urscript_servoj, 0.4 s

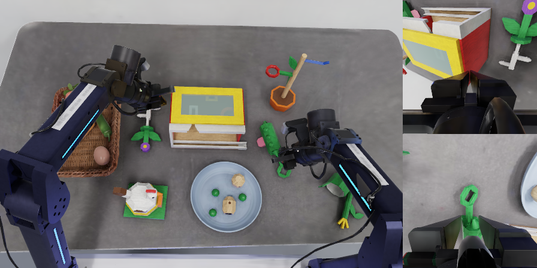R joints 1 90 59 -44 -11 -12, 315 -263 59, 20 19 -96, -26 96 13, 28. L joints -18 112 99 -46 22 -23, 443 87 142, 29 -50 -82, 8 86 -50, 0. Camera 11 10 865, 43 -3 -90, 0 -100 4
servoj([0.0139, 1.5771, 1.0245, -0.7746, -0.1886, -0.2080]) # right
rq_move(174) # right
servoj([-0.3120, 1.9603, 1.7237, -0.8059, 0.3823, -0.4077]) # left
rq_move(255) # left

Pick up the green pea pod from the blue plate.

servoj([0.0362, 1.6523, 0.9687, -0.6380, -0.1832, -0.1808]) # right
rq_move(178) # right
servoj([-0.3764, 1.9885, 1.7586, -0.7894, 0.3473, -0.4681]) # left
